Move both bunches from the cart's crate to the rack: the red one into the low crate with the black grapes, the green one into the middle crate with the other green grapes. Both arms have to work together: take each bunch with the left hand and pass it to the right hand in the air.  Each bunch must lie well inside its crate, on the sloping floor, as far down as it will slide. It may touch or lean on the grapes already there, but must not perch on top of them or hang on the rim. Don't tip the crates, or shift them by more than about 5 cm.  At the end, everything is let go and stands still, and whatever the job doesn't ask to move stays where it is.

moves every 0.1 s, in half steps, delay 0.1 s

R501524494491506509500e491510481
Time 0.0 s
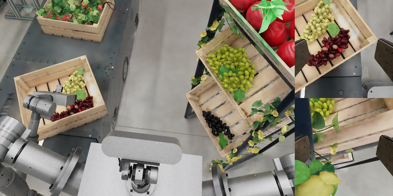C560 R632680340509562578591463519078e662715278 L403750397511582556599497484078e378744285

R506580471472520530500e470534434
R507636438453536551500e440554379 L502498500
R499656411444546559500e420550352
R492642402445546553500e418530356
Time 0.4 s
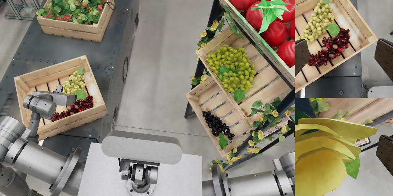C560 R632700332502580560600492506078e655721264 L403751397511582556599497484078e378744285

R491592426461534534500e443510401
R495536466484514514500e478500459
R499506492
hold
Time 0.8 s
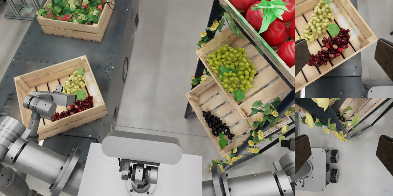C560 R631716319493591541598513487078e644725246 L403751397511582556599497484078e378744285

hold
hold
R496508501498504502500e496502501
R482524505495510509500e478516499
R465546507492516517500e455530496
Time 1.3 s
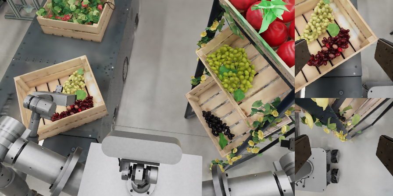C560 R630717319493591540598515484078e642726246 L403751397511582556599497484078e378744285

R443564510490520526500e426544495
R419574514487524532500e409548497
R395580515483528537500e389550498
R375578514481528537500e375546500
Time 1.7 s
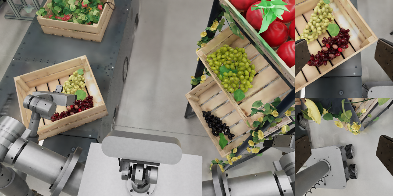C560 R616731322481592534589531466078e627734245 L403751397511582556599497484078e378744285

R359568515481526537500e367538501
R348550514481524537500e365526504
R344532513481520533500e370516507
R348516512484518529500e378506506
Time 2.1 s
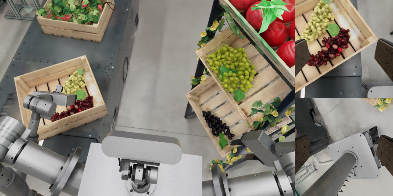C560 R586744325462589526569546445078e600741245 L403751397511582556599497484078e378744285

R364500512488514526500e389496502
R386490507491510522500e410492503
R414488505492508515500e434490502
R450492503495504509500e460494504
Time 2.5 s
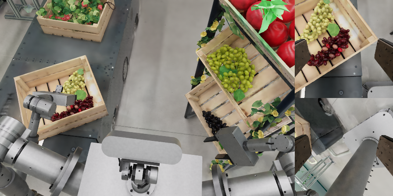C560 R560744327450583523555551434078e579741246 L403751397511582556599497484078e378744285

R482496503e486498502
R496498501
hold
hold
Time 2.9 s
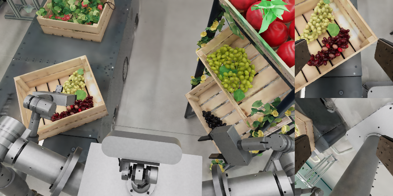C560 R556743327448582522553552433078e575741247 L403751397511582556599497484078e378744285

hold
R499504506500502500500e500500500
R495510521498506500500e503502506
R488520542498512498500e506508515
R481530565497516496500e509510523
R475540580499520494500e513514532
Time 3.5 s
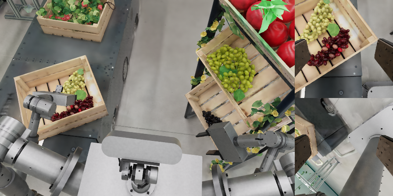C560 R554746334450583525548551428078e576742249 L403751397511582556599497484078e378744285

R469546593501522490500e517516536
R461552603502522486500e519518550
R452552612510522482500e520518556
R446552617515522478500e523516557
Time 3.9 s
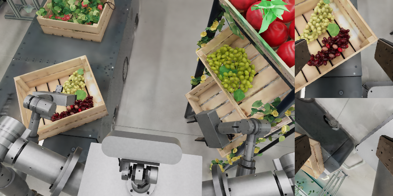C560 R546756354462586533539548421078e579745258 L403751397511582556599497484078e378744285

R442546618523520474500e523516563
R440532616532516473500e525512563
R434522613540510472500e526510567
R429508605547504473500e524506567
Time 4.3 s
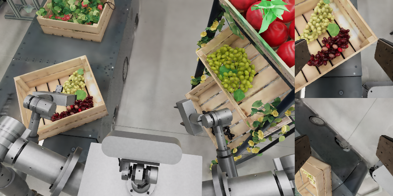C560 R534766379484583554536555425078e584748270 L403751397511582556599497484078e378744285

R422492600553498476500e522504569
R418482587553492478500e522500568
R415476569552486480500e519498564
R415472555548482485500e517496558
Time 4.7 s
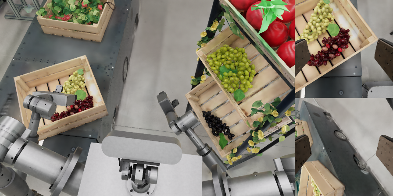C560 R517764399495559581548572450078e589749284 L403751397511582556599497484078e378744285

R425476537543482488500e513494549
R435482526535482489500e512494541
R451488513523484491500e508496529
R471494506513490494500e505496518
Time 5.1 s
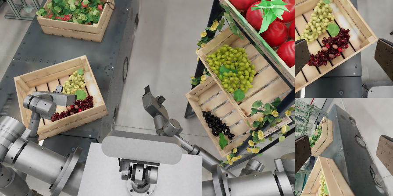C560 R502760406487535593559578479078e591748293 L403751397511582556599497484078e378744285

R490496503506498499500e501498508
hold
hold
hold
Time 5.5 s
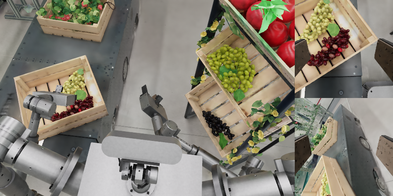C560 R500759407485531594560578484078e592748295 L403751397511582556599497484078e378744285

hold
L505508503498502500500e499502506
L514532514495510505500e493504521
L524562529489520510500e486506541
L528586542484528513500e480506559
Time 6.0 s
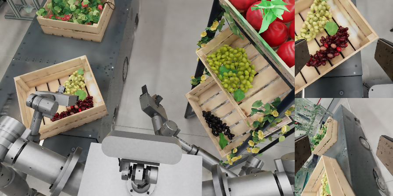C560 R500759407485531594560578484078e592748295 L405756398512584552598499479078e377744288

L526600551480532513500e477506576
L518608554477532511500e476502582
L508606553477530509500e478498584
L498598553479526507500e478492586
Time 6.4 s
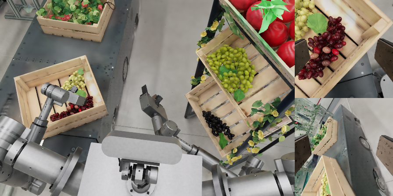C560 R500759407485531594560578484078e592748295 L410779408515593535590502457078e372745303

L489590548479522505500e480488582
L485572547480520501500e483486579
L482554543484514498500e488486568
L485536533490508499500e491488552
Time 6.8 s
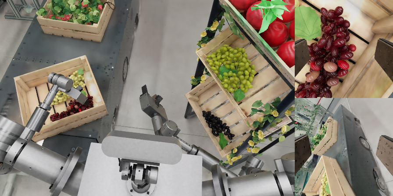C560 R500759407485531594560578484078e592748295 L407797417517597517582496443078e368743319

L493518519494504499500e496492529
L497506508e500496514
hold
hold
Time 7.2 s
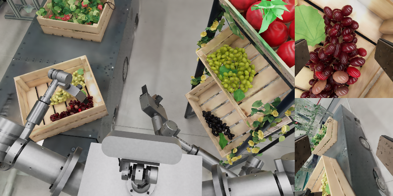C560 R500759407485531594560578484078e592748295 L406801421518598512580493441078e368741325

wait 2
L503510504
L505522507
L505526505502502500500
L505526505
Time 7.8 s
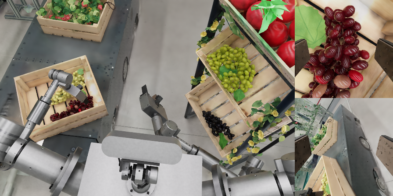C560 R500759407485531594560578484078e592748295 L406803422518597513580493441078e368741326

L505528505
L503528508
L505526507
L505524507500502500500
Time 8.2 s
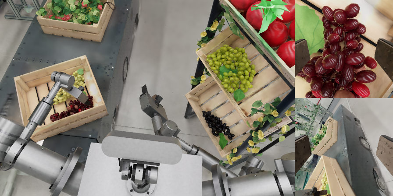C560 R500759407485531594560578484078e592748295 L406809424519597513580493440078e369742326

L505522503
L505520503
L504520501
L504516501
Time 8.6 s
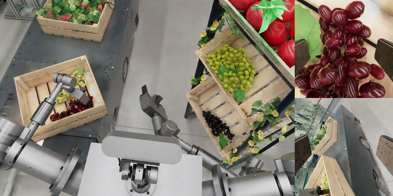C560 R500759407485531594560578484078e592748295 L407813424519597513579493440078e370742327

L502516502
L502514502
L502512502
L504512501
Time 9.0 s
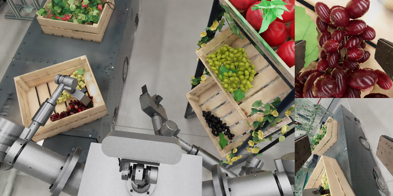C560 R500759407485531594560578484078e592748295 L408817425519597513579493440078e371742327

L502510502
L502508502
L502508502
L502508500
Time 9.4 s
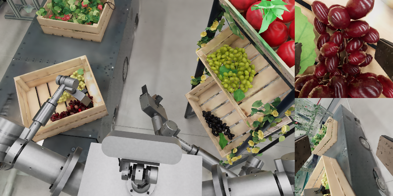C560 R500759407485531594560578484078e592748295 L408819425519597513579493440078e371742327

L502506500
L500506500
L500506500
L502506502
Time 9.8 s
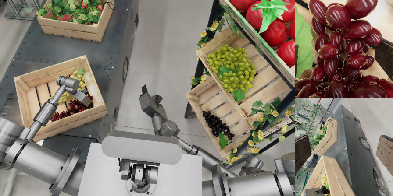C560 R500759407485531594560578484078e592748295 L408820425519597513579493440078e372742327

L502506502
L502504500
L500504500
L500506500
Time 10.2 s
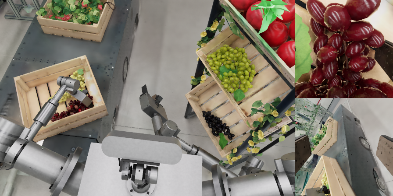C560 R500759407485531594560578484078e592748295 L409821425519597513579493440078e372742328

L502506500
L502504500
L500504502
L500506502
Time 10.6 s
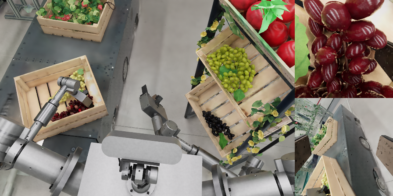C560 R500759407485531594560578484078e592748295 L409822425519597513579493440078e372742328

hold
hold
hold
hold
L500500500500500500460
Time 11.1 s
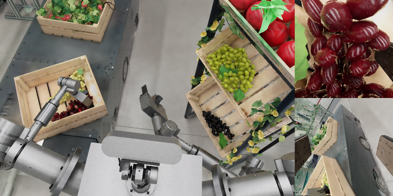C560 R500759407485531594560578484078e592748295 L409823426519597513579493440078e372742328

L500500500500500500460
L500500500500500500460
L500500500500500500460
L500500500500500500460
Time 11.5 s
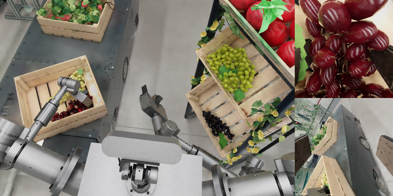C560 R500759407485531594560578484078e592748295 L409823426519597513579493440067e372742328

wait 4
L503476504e499498504
L506418515500498498490e492494517
L509352521e487486534
L504316512e484482543
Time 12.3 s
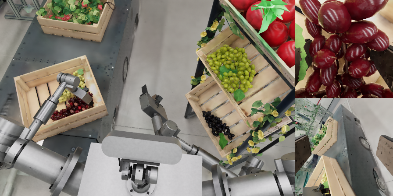C560 R500759407485531594560578484078e592748295 L411811427519597512579492440067e372741330

L496314499e484480543
L492336487502502502490e487482538
L492396487e492488525
L495460495e496494513
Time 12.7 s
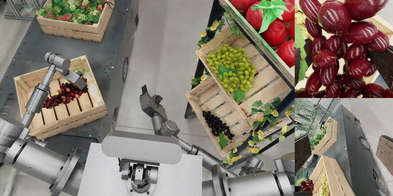C560 R500759407485531594560578484078e592748295 L410776426519597513579493439067e369738337

L498492500
hold
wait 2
L513502504e505500505
L543504516500498500490e519498519
